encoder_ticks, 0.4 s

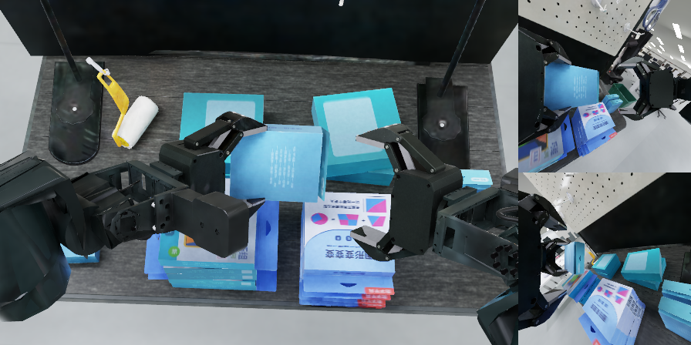R joints -6 -38 27 -120 -154 -12 -45, 461 -68 252, 51 69 -51, -70 -1 -71, 106. L joints -49 51 -78 -107 3 10 -14, 493 36 229, 49 -72 -50, -70 2 -71, 85. Camera 163 29 907, 42 1 -91, 2 -100 0
1978,1621,2357,688,292,1913,1536,106,1495,2624,1165,833,2085,2165,1890,85

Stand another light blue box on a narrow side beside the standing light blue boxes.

1949,1686,2384,755,326,1929,1540,106,1493,2594,1160,831,2080,2197,1890,71
